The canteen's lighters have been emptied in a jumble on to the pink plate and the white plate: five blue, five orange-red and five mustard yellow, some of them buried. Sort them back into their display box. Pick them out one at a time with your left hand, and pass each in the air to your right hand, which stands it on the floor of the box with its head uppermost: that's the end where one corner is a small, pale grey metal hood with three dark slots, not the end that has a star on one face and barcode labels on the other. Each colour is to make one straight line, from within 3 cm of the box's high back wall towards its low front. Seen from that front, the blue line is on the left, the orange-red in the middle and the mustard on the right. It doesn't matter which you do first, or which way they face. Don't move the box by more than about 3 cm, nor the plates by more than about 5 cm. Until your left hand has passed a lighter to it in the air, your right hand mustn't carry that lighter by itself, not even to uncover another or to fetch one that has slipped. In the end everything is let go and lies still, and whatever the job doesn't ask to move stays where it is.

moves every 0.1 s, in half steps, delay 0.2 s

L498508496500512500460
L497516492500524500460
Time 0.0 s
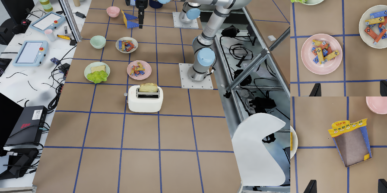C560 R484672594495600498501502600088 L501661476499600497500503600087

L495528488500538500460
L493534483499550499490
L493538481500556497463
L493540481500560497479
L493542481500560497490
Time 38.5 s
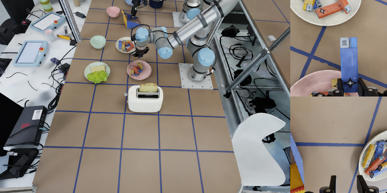C560 R481716567474588461518465408033 L501726472498593537592487537025

R512490451489506498500 L488496535512512505490
R512490451489506498500 L488494535512510505490
R512492451487504499500 L488494535512510505490
R512492451486504498500 L488494535512510505490
R513492450486504498500 L488494537512510505490
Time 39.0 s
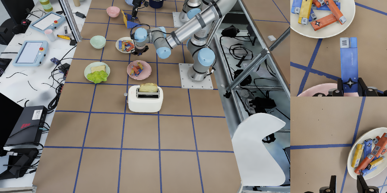C560 R483714560473586456515459410033 L500725477498591542594488531025

R513492450487504496500 L488494537513512506490
R513492450487504496500 L488494537513512506490
R513492450487504496500 L488494537513512506490
R512492451487504496500 L489494536513510506490
R512492451487504496500 L489496536512510505490
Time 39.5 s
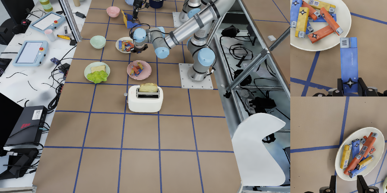C560 R484713553473583451513453413033 L498725483498588548596488525025

R513492450487504496500 L489496536512510505490
R513492450487504496500 L489496536513510506490
R514494451487504496500 L488494535513510506490
R514494451487504496500 L488494535513510506490
R514494451487504496500 L488494535513510506490
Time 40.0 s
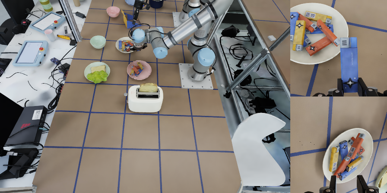C560 R486712546474580446510447416033 L497724488499585553598489519025

R513492450487504496500 L488494537513512506490
R512492451489504498500 L489494536512510508490
R512492451487504496500 L489494536512510508490
R512492451487504496500 L489494536512510508490
R512492451487504496500 L486494536512510508490
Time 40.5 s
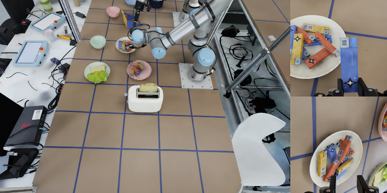C560 R488711540474577443508442419033 L496724493499581558599491514025

R513492453487504496500 L488494535512510508490
R511494464491504498500 L489496527509508505490
R510496466491502498500 L490496526509508505490
R510496468491502498500 L490496523509506505490
R508496467491502498500 L490496523509506505490
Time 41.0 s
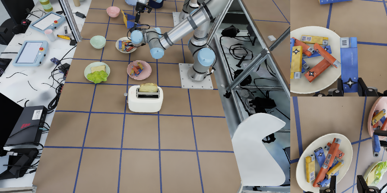C560 R489710533473574439505438422033 L495723498500578563599493509025

R508496467491502498500 L493496523509506505490
R510496468493502496500 L491496522509506505490
R508496470493502496500 L493496520507506507490
R507496474494502497500 L492496517506504505490
R504494477494502497500 L492496515504504504490
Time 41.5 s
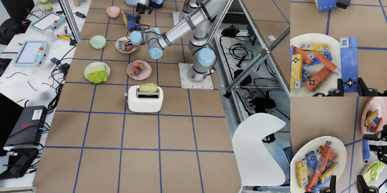C560 R491709529474572436503434425033 L494723501500575566600495505025

R505494480 L494496513504504504490
R503496481 L494496513504504504490
R503496481496500499500 L494496513504504504490
R505496483 L495498512504502504490
R503496484496500499500 L495498512
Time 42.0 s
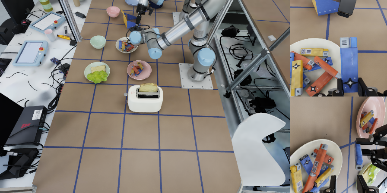C560 R491709526474571435502433426033 L493722503500574568600497503025

R502496486 L495498509
R502496489 L496498507503502503490
R502498489496500499500 L496498507
R502498489 L496498507
R502498489 L496498507503502503490
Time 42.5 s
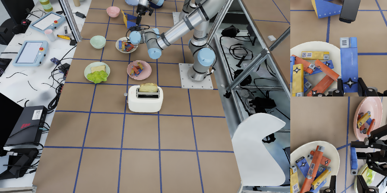C560 R492708524474570433501431427033 L493722505500573569600498502025

R502498489 L496498507
R502498489497502500500 L496498507
R501496490 L495498506503502503490
R501496490 L496498504
R501498490 L496498504
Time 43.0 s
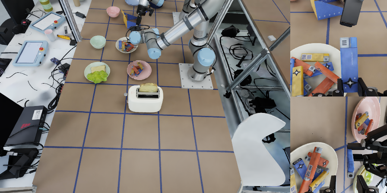C560 R492708523474569433501430428033 L492722506500572569600498502025

R502500491497500500500 L496498507503502503490
R502500491 L496498507
R502498491 L497498506
R504498493 L496498504
R503500494
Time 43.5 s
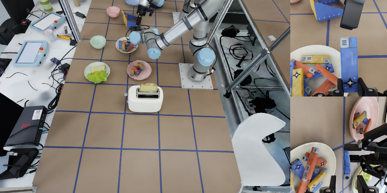C560 R492708522474569432501430429033 L492722507500571570600499501025

R501500496
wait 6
R501506496499500499500
R501512493497500497500
R504518487494500497500
R502524483494500497500
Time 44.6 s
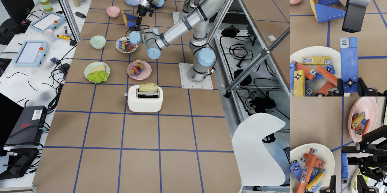C560 R493708521474568431500429430033 L492722507500571571600500500025

R503526479
R504528477
R503524481499500499490
R502516486499500499490
R501510493500500500485
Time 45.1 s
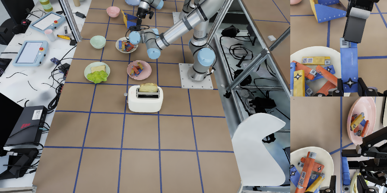C560 R493711518475567430500427431033 L492722507500571571600500500025

R498506496500500500486
R500504497500500500475
R499504499500500500476
R500502500500500500481
R500502500500500500481
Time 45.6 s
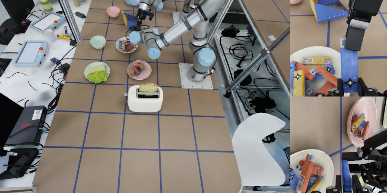C560 R493713517475566430500427431019 L492722507500571571600500500025

R500500500500500500488 L500500500500500500514
R501500501500500500488 L500500500501500501513
R501500501500500500488 L500500500501500501513
L500500500501500501513
L500500500500500500512
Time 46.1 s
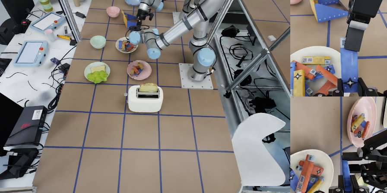C560 R493713517475566429500427431012 L492722507500571571600500501026

hold
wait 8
R499500510 L500500492
R500500518 L501500484
R497500530503500500490 L502500474
R498502538506498503490 L501500466499500499500
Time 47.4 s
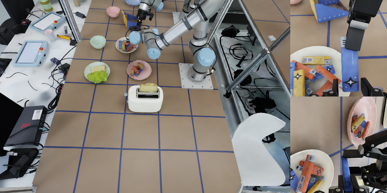C560 R493713518475566429500427431012 L492722506500571571600500500038

R497502543509498502490 L502500462494496497500
R495502547513496504490 L503500457491494495500
R493502547514496505490 L505498456487492494500
R491500549514496505490 L506498457485492492500
R490500547514496505490 L509498457485490492500
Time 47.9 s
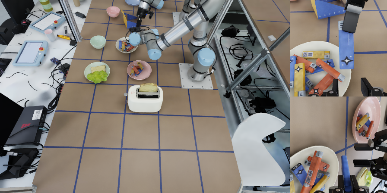C560 R492713523475569432502430429012 L492722502500573569600498502038

R490500547516496503490 L509498457485490492500
R488500549517496505490 L509498457485490492500
R488500549517496505490 L512500457485490492500
R487498547516496506490 L512500457485490492500
R487498547516496506490 L513502458484490491500
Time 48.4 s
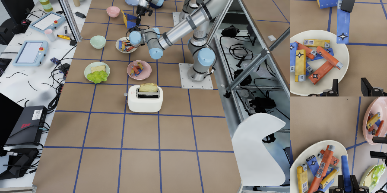C560 R491713530475573437505436423012 L493722495500578563600495507038

R487500547514494505490 L513502458484490491500
R487500547516494503490 L513502458485490492500
R487500547516494503490 L513500458485488492500
R487498547517494505490 L512500457485488492500
R487498547517496505490 L513500458485488492500
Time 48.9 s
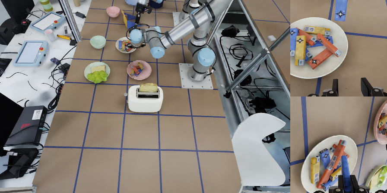C560 R489713537475578442509442419012 L495722489500583556599491513038

R487498547517496505490 L512500457484488494500
R486498549516496503490 L513500458484488494500
R486498549516494503490 L513500458484488494500
R486498549516494503490 L513500458484488494500
R487498547516494503490 L513502458484488494500
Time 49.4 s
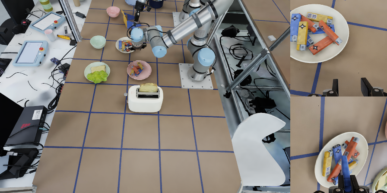C560 R487712545474582449512450414012 L496721482500587549597489520038

R488498549516494503490 L512502457484488494500
R488498549516494503490 L512502457484488494500
R488498549516494503490 L512500457486488495500
R487498547516494503490 L513500458486488495500
R487498547516494503490 L513500458486488495500
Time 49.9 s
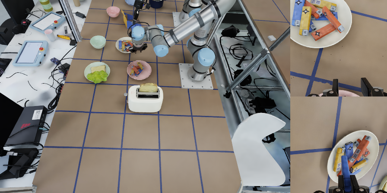C560 R485712552474585455516458411012 L498721476500591541596488527038

R487498547516494503490 L513500458486488495500
R486498549516494503490 L513500458486488495500
R486498549517494502490 L513502458486488495500
R486498549517494502490 L513502458486488495500
R487498547517494502490 L513502458486488495500
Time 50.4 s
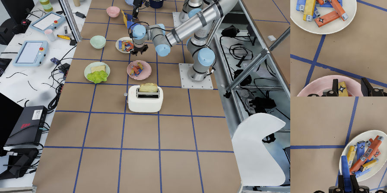C560 R484712559474588461519465408012 L499721470500594534593488534038

R487498547517494502490 L512500457486488495500
R487498547517494502490 L512500457484488497500
R488498549516494503490 L512500457484488497500
R488498549516494503490 L513500458484488497500
R488498549516492501490 L512500457484488497500
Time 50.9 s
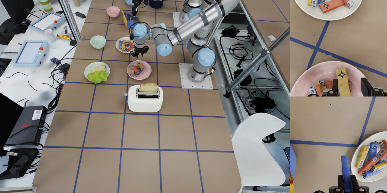C560 R482712566474591468523474406012 L501721464500596527591489540038

R486498549516492501490 L513500458484488497500
R486498549516492501490 L512500457484486497500
R486498549516494501490 L512500457484486497500
R486498549516494501490 L512500457486486498500
R485498546516494501490 L513502458486488498500
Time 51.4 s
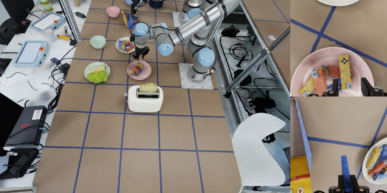C560 R480712573475593474526481405012 L503721457500598519588491547038

R489498536513494501490 L511502467489490498500
R488500535513494501490 L511502470490490499500
R487500532511496499490 L510500471490492499500
R487500529510496501490 L508500473490492499500
R487502529510496501490 L507500474490492499500
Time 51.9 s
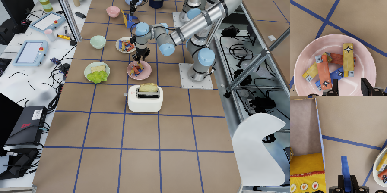C560 R478711579475595480529487405012 L504721453500599513585493552038

R489502527510496501490 L509500475490492499500
R489502525508496500490 L507502477492492500500
R490502523508496500490 L507502480493494499500
R490502520508496500490 L507502480493494499500
R490502520507498498490 L506502481493494499500
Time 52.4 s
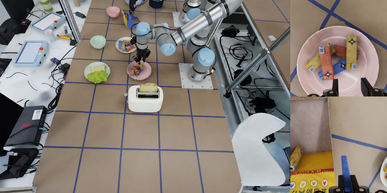C560 R477711583475595484531492405012 L505721449500600508583496555038

R490502518506498500490 L505502483494494500500
R491502516506498500490 L506500484494494500500
R492502515 L505500486494496500500
R491502513506498500490 L506500487
R492502512 L505502488
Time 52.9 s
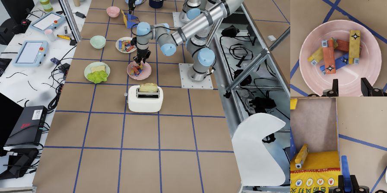C560 R475711585475596486532495406012 L505721446500600505582497558038

R493502510 L504502490497498500500
R493502510 L505502491
R495502509503498500490 L504502493497496500500
R493500507 L504502493
R493502507504498498490 L504502493
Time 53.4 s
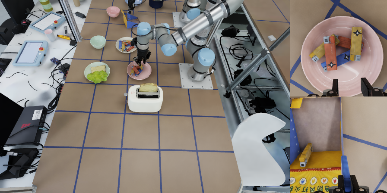C560 R474711587476596488533497406012 L506721445500600503581498559038

R493502507 L504502493497496500500
R495502509 L504500493
R495502509503498500490 L504500493
R495502509 L504500493497498500500
R493502507503498500490 L504502490
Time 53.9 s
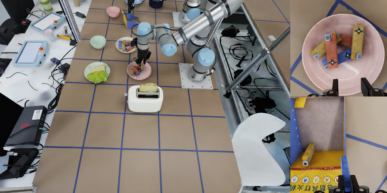C560 R474711588476596489534498406012 L506721444500600502580499560038

R493502507 L504502490497498500500
R495500506 L504502493
R496502504 L503502494
R497502503 L503502497
hold
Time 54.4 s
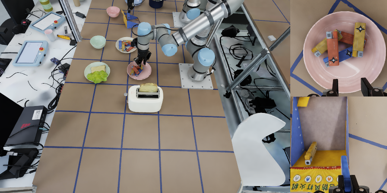C560 R473711589476597490535499406012 L506721443500600501580500561038

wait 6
R500508503 L493506502
R499518504503500500490 L486514504504500501500
R497528506 L479522505509500502500
R498538509 L472528507510500504500
R496544510 L468532509512500505500
R496546510 L466532507512500505500
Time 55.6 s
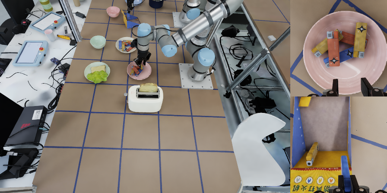C560 R472713590476597491535500406012 L505723443499600502579499561038

R496546510 L466534507512500505500
R498548509 L466534507512500505500
R499548507 L466534507513500506500
R500548503 L466536507513500506500
R501548501 L468536509513500506500
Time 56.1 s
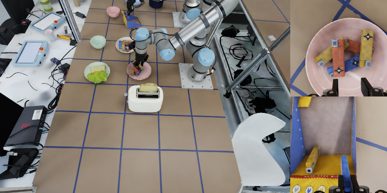C560 R472720591476597491535500406012 L500728444497600508579498561038

R500548500 L471540509513500506500
R499548499 L475542510512502505500
R497548497 L481544509513502504500
R494544497 L486546509510502504500
R494542497 L489546509509500502500
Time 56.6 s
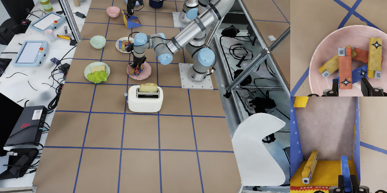C560 R471727591476597491535500406012 L496733445493599515579496561038

R496534496 L492542509
R497530497 L495538509
R498524496 L496532507
R500522497 L499528507
R500516497 L500524506
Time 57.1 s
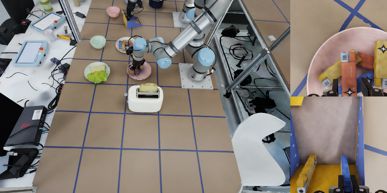C560 R470733591476597491535500406012 L495740446492598518579495560038

R503510497 L500520506
R503506497500500500514 L499516504
R503506497500500500506 L499510504
R503504497500500500506 L500508503500500500462
R503504497500500500506 L500506503500500500462
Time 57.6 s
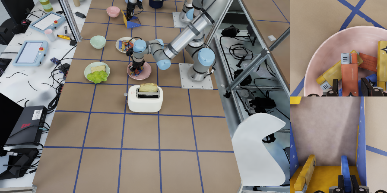C560 R470734591476597491535500406012 L494742447492598518579495561038

R503496497 L500504503500500500462
R501490499
R501480499 L501494501500502500475
R501470499 L501486499500502500475
R500462500 L501476499500502500475
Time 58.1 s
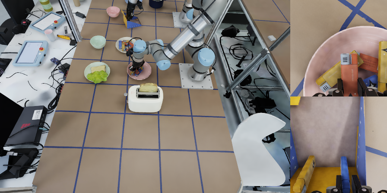C560 R470734591476597491535500406018 L494743447492598518579495561025

R499458499 L501466496
R499454499 L498456496
R500454500 L500452494
R504454496497500500515 L499450499
R508456491497502500515 L497450503
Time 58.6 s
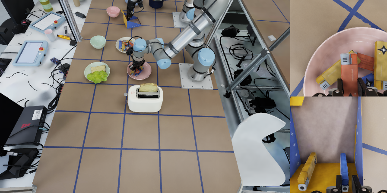C560 R471728591476597491535500406018 L495738447492598518580495560025

R512460484493502502515 L496454513504504501490
R517466478490504502515 L495456520507506501490
R520472472489506501500 L493460529510510501490
R525480469486506501500 L493464534510512501490
R525482466486506501500 L492470539510512501490
